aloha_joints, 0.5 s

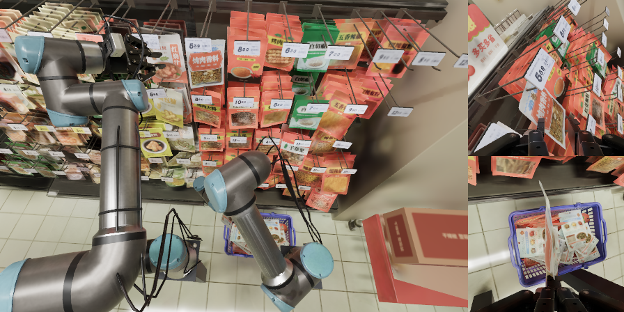R joints 130 -39 112 -144 -103 -126, 303 92 656, -9 -37 -92, -19 -90 38, 2. L joints 102 -105 91 -123 -138 -104, 475 292 1500, 63 -63 -46, -75 -32 -58, 31. Camera -129 43 1941, 53 1 -85, 5 -100 2
[1.780, -1.827, 1.584, -2.141, -2.412, -1.816, 0.35, 2.272, -0.681, 1.951, -2.519, -1.794, -2.194, 0.02]

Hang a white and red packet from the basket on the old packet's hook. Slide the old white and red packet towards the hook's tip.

[1.869, -1.796, 1.704, -2.241, -2.593, -1.943, 0.35, 2.272, -0.681, 1.951, -2.519, -1.794, -2.194, 0.01]
